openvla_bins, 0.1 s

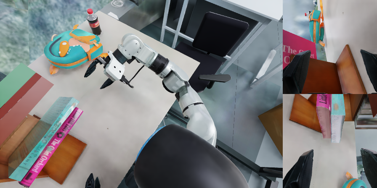R -154 -42 476, -74 65 18, -63 -59 -51, 58. L -163 300 508, -8 -77 63, 1 63 77, 67. Camera 672, 0 -43 -90

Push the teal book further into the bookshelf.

done
